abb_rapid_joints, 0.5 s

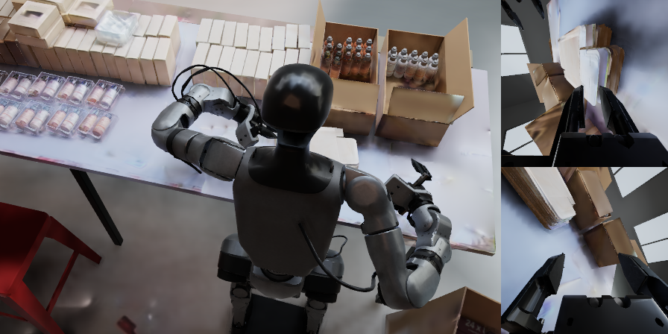R joints 45 -32 -29 -24 -6 -34 26, 174 -239 108, 87 35 -34, 47 -43 77, 80. L joints -43 67 -39 10 30 -64 -19, 245 77 72, 8 -82 -56, -14 55 -83, 22. Camera -481 -44 1034, 53 14 -84, 26 -97 0
T_ROB_R: MoveAbsJ [45.2,-32.1,-29.3,-23.7,-6.3,-34.4,26.2], vmax, fine, tool0;
T_ROB_R: g_MoveTo 79.6;
T_ROB_L: MoveAbsJ [-42.9,67.0,-39.1,9.7,30.2,-63.8,-18.7], vmax, fine, tool0;
T_ROB_L: g_MoveTo 21.8;

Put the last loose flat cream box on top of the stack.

T_ROB_R: g_MoveTo 79.8;
T_ROB_L: MoveAbsJ [-41.9,69.7,-37.3,12.0,31.8,-68.4,-15.2], vmax, fine, tool0;
T_ROB_L: g_MoveTo 23.1;
